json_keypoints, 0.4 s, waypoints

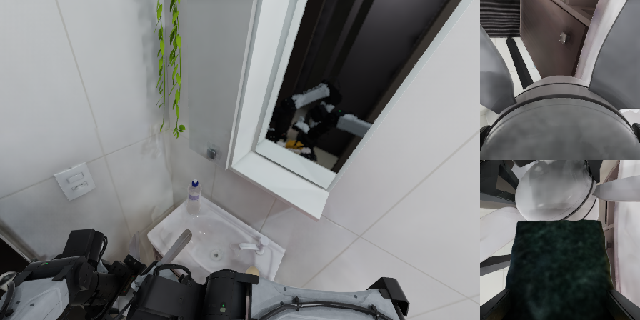R 178 34 236, 37 29 -88, 60 -80 -1, 57. L 265 105 150, 4 -50 -86, 66 -64 40, 93. Camera 48 23 763, 67 -42 -61, -39 -90 19
{"right": {"points": [134.2, -0.3, 342.3, 155.2, 65.1, 236.6, 201.5, 3.0, 235.7]}, "left": {"points": [260.8, 165.0, 253.3, 302.6, 68.7, 172.1, 227.7, 140.9, 127.0]}}

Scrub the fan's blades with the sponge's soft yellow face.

{"right": {"points": [139.3, 2.8, 321.1, 160.4, 63.2, 214.9, 198.1, 13.6, 212.5]}, "left": {"points": [261.3, 164.9, 252.2, 296.8, 74.6, 167.2, 234.5, 134.8, 129.7]}}
